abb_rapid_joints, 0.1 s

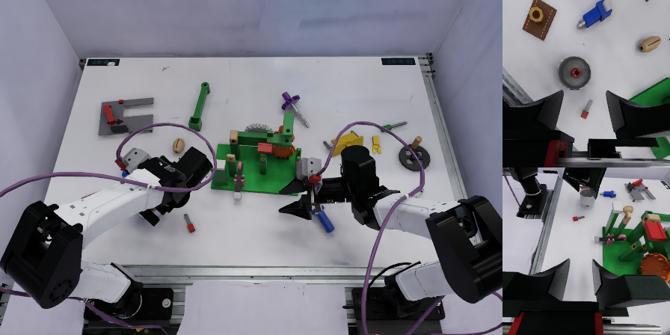R joints 25 81 24 30 -59 -26, 218 -51 116, 4 97 -23, 100 -4 2, 42. L joints -36 79 48 -54 -43 -88, 240 249 85, 43 52 -74, 80 -61 4, 83. Camera -155 3 955, 48 2 -88, 0 -100 -2
T_ROB_R: MoveAbsJ [24.9,80.5,24.2,29.7,-59.2,-25.6], vmax, fine, tool0;
T_ROB_R: g_MoveTo 42.5;
T_ROB_L: MoveAbsJ [-35.9,79.5,47.7,-54.3,-42.7,-88.1], vmax, fine, tool0;
T_ROB_L: g_MoveTo 82.9;

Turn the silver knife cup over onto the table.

T_ROB_R: g_MoveTo 42.0;
T_ROB_L: MoveAbsJ [-33.8,78.2,45.4,-54.2,-45.5,-87.1], vmax, fine, tool0;
T_ROB_L: g_MoveTo 83.6;
